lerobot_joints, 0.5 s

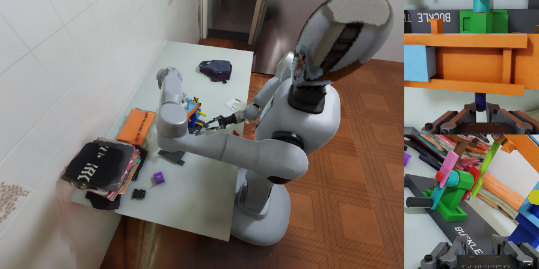R joints -61 23 -42 112 11 10 35, 379 -141 82, 83 50 -25, 55 -69 47, 31. L joints -32 -78 81 -74 6 -31 69, 566 -28 207, 17 0 -99, 11 99 2, 13. Camera 134 540 1041, 21 -53 -82, -93 -38 0
{"right_j1.pos": -60.6, "right_j2.pos": 23.4, "right_j3.pos": -42.1, "right_j4.pos": 112.3, "right_j5.pos": 10.8, "right_j6.pos": 9.5, "right_j7.pos": 34.9, "right_grip.pos": 30, "left_j1.pos": -32.3, "left_j2.pos": -78.4, "left_j3.pos": 80.5, "left_j4.pos": -73.5, "left_j5.pos": 6.1, "left_j6.pos": -31.2, "left_j7.pos": 68.6, "left_grip.pos": 13}

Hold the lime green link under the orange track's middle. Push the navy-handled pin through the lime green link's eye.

{"right_j1.pos": -60.6, "right_j2.pos": 23.4, "right_j3.pos": -42.1, "right_j4.pos": 112.3, "right_j5.pos": 10.8, "right_j6.pos": 9.5, "right_j7.pos": 34.9, "right_grip.pos": 32, "left_j1.pos": -31.4, "left_j2.pos": -77.2, "left_j3.pos": 80.9, "left_j4.pos": -73.8, "left_j5.pos": 7.9, "left_j6.pos": -31.3, "left_j7.pos": 66.2, "left_grip.pos": 0}
